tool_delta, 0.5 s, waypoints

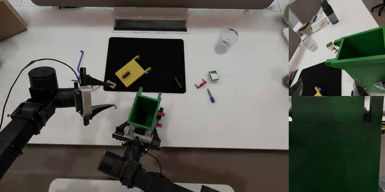R -5 666 147, 27 29 92, -96 1 28, 86. L -104 535 205, 96 23 15, 2 51 -86, 58. Camera 756, 0 94 35, 100 0 0

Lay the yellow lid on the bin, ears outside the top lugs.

R494499466501497501501 L461475517502483478467
